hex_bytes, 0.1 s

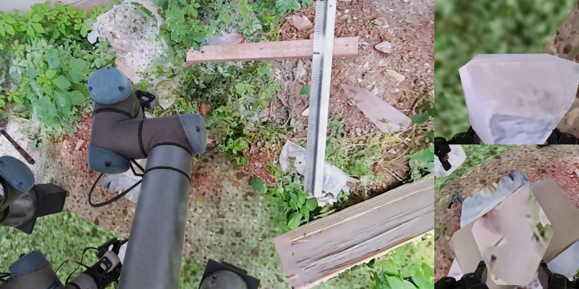R -349 764 65, -19 94 -27, -58 12 81, 65. L -434 881 -286, 29 91 28, -37 -16 92, 78. Camera 955, -17 98 7, 99 17 0

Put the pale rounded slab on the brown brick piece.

7F180B8197F58017FCB648008008008008008008FF
